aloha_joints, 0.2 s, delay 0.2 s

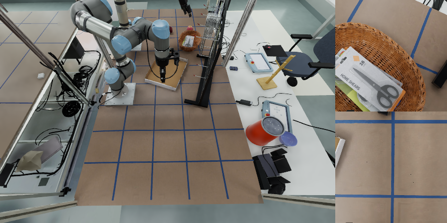R joints 53 -103 99 -87 -89 -37, 402 -504 357, 0 0 -100, 1 -100 0, 88. L joints -84 -93 -98 -53 88 -21, 629 292 333, 43 1 -90, 39 -90 17, 87. Camera 433 -1113 997, -1 48 -87, 100 -1 -1
[-1.473, -1.631, -1.713, -0.925, 1.535, -0.361, 1.00, 0.922, -1.789, 1.732, -1.516, -1.549, -0.652, 1.00]

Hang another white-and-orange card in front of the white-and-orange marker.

[-1.402, -1.585, -1.719, -1.116, 1.515, -0.409, 1.00, 0.922, -1.789, 1.732, -1.516, -1.549, -0.652, 1.00]
